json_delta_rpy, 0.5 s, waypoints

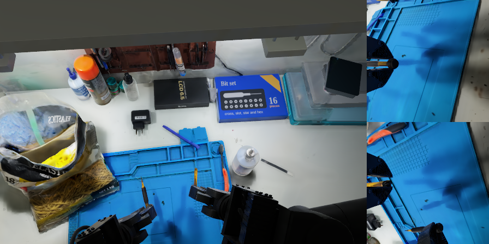R 302 36 91, 40 32 -86, 18 89 42, 17. L 265 161 65, 41 -25 -88, -20 91 -36, 16. Camera 158 78 833, 41 -3 -91, -7 -100 0

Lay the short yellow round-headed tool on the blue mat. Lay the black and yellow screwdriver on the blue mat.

{"right": {"position": {"x": -47.4, "y": 16.2, "z": -44.7}, "rotation": {"roll": -8.9, "pitch": 2.3, "yaw": 7.9}, "grip": 0.00}, "left": {"position": {"x": -27.2, "y": -7.0, "z": -34.7}, "rotation": {"roll": 5.7, "pitch": 1.4, "yaw": -8.8}, "grip": 0.00}}
